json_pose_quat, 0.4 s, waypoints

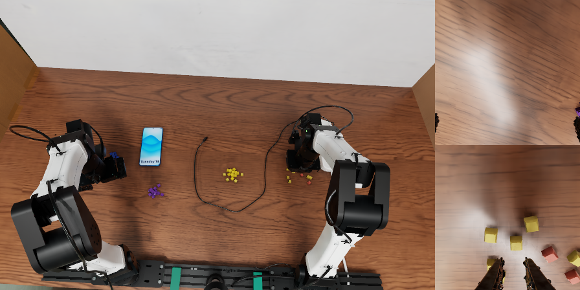R 347 -257 30, 0 0 -100, 0 -100 0, 13. L 250 355 87, -1 -1 -100, 39 -92 0, 94. Camera -13 16 884, 46 0 -89, 5 -100 2
{"right": {"position": [0.347, -0.257, 0.030], "rotation": [0.001, -1.000, 0.001, 0.000], "gripper": 0.013}, "left": {"position": [0.250, 0.355, 0.087], "rotation": [0.003, 0.980, 0.197, -0.006], "gripper": 0.094}}

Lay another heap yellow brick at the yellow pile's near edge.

{"right": {"position": [0.350, -0.259, 0.020], "rotation": [-0.003, -1.000, -0.021, 0.005], "gripper": 0.012}, "left": {"position": [0.251, 0.355, 0.086], "rotation": [0.004, 0.980, 0.196, -0.007], "gripper": 0.095}}
